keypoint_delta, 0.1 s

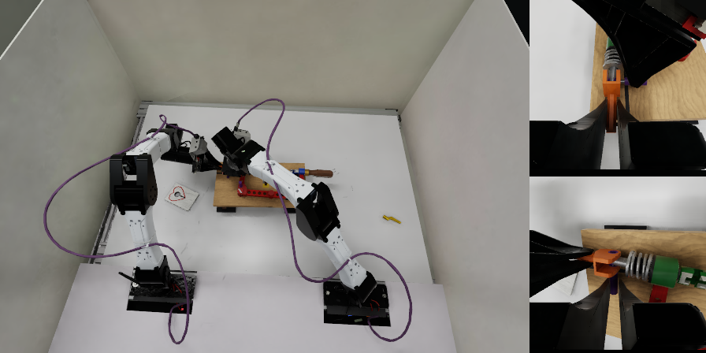R -125 884 491, -26 85 46, 95 31 -3, 9. L -164 886 517, 97 25 -4, -5 2 -100, 10. Camera 984, 0 88 47, 100 0 0

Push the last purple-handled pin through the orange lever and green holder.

R500498505509503501492497501 L501500498500500509499501488
